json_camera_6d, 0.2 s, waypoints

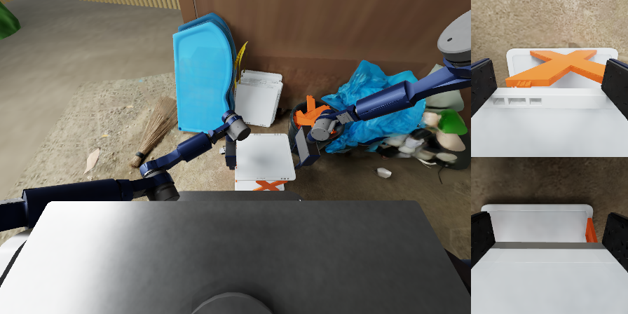R 305 12 776, -1 48 88, 0 88 -48, 86. L -16 15 776, 1 48 88, 0 -88 48, 86. Base. Camera 903, 0 -48 -88
{"right": {"position": [0.305, 0.012, 0.776], "rotation": [1.000, 0.004, 0.010, 0.001, 0.879, -0.477], "gripper": 0.086}, "left": {"position": [-0.016, 0.015, 0.776], "rotation": [-1.000, 0.007, 0.011, -0.001, -0.877, 0.481], "gripper": 0.086}, "base": [0.000, 0.000, 0.000]}

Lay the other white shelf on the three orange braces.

{"right": {"position": [0.301, 0.012, 0.778], "rotation": [1.000, 0.004, 0.020, 0.006, 0.879, -0.476], "gripper": 0.086}, "left": {"position": [-0.013, 0.016, 0.777], "rotation": [-1.000, 0.021, 0.014, -0.011, -0.875, 0.485], "gripper": 0.086}, "base": [0.000, 0.000, 0.000]}
